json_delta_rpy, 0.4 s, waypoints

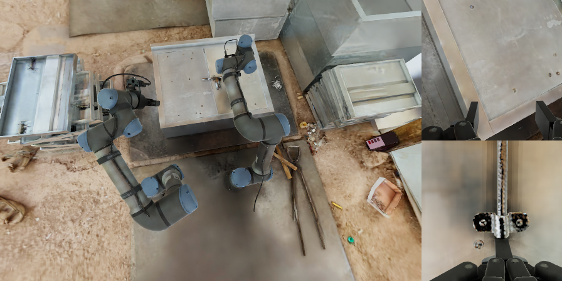R 698 -333 293, 6 0 -100, 100 7 6, 1. L 407 185 490, 40 -36 -84, -34 -91 23, 56. Camera -109 -14 1374, 30 -9 -95, -11 -99 5

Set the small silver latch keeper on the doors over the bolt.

{"right": {"position": {"x": -21.6, "y": -85.0, "z": 63.2}, "rotation": {"roll": 0.3, "pitch": 0.4, "yaw": -2.5}, "grip": 0.32}, "left": {"position": {"x": -0.1, "y": 0.1, "z": 0.1}, "grip": 0.65}}
